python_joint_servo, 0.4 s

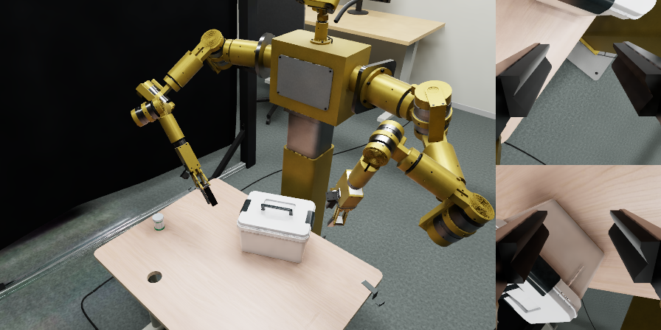R joints -41 64 59 -81 70 91 68, 440 -71 134, -3 58 -81, -38 -76 -53, 50. L joints 21 40 -37 -116 -105 97 -33, 262 298 175, -25 -37 -90, -69 -59 43, 50. Camera 1126 716 1000, -61 -55 -56, -67 74 0
right.servo_j([-0.720, 1.123, 1.038, -1.410, 1.226, 1.592, 1.189])
right.gripper.move(0.050)
left.servo_j([0.375, 0.699, -0.647, -2.020, -1.832, 1.687, -0.582])
left.gripper.move(0.050)

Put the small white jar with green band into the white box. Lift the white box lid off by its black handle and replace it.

right.servo_j([-0.632, 1.104, 1.024, -1.380, 1.236, 1.657, 1.090])
right.gripper.move(0.072)
left.servo_j([0.170, 0.923, -0.590, -1.865, -1.898, 1.849, -0.672])
left.gripper.move(0.072)
